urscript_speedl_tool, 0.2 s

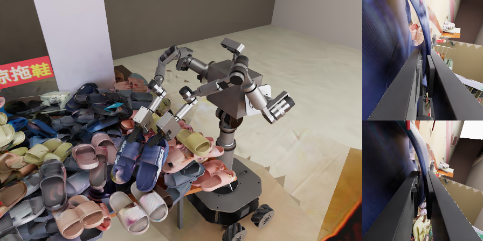R -244 844 1059, -49 49 -72, -10 -85 -52, 8. L -139 840 1022, -67 48 -56, -27 -87 -42, 5. Camera 1197, 0 56 83, 100 0 0

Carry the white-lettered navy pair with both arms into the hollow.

speedl(in_tool([0.009, -0.041, 0.039, 0.05, 0.06, 0.01]), a=5) # right
rq_move(250) # right
speedl(in_tool([0.010, -0.039, 0.035, 0.08, 0.01, 0.03]), a=5) # left
rq_move(255) # left
